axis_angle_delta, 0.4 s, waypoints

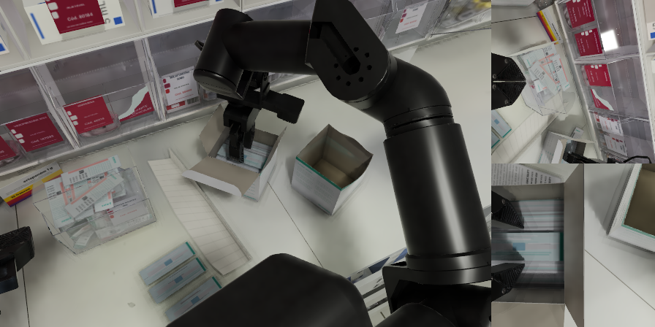R 524 -259 103, 0 0 -100, -59 81 0, 43. L 380 175 336, 68 -41 -61, -51 -86 0, 0. Camera 41 37 796, 51 -33 -79, -52 -85 1

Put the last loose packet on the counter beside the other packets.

right position: 0.1 0.1 0.2; rotation: 0.27 -0.85 0.46 0.2; gripper: 4.6
left position: 0.0 0.0 0.0
